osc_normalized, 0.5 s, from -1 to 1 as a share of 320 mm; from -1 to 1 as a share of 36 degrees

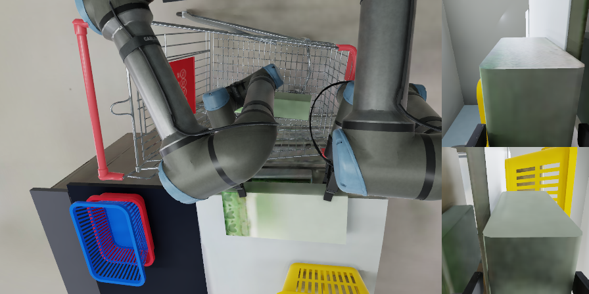R -633 -58 16, -97 23 2, 2 2 100, 87. L -635 180 11, -98 -22 3, -3 -2 -100, 87. Camera -123 3 872, -38 25 -89, -10 -97 -23

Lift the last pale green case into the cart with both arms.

[-0.026, 0.001, 0.001, 0.000, 0.000, 0.000, -1.00, -0.026, 0.000, 0.001, 0.000, 0.000, 0.000, -1.00]
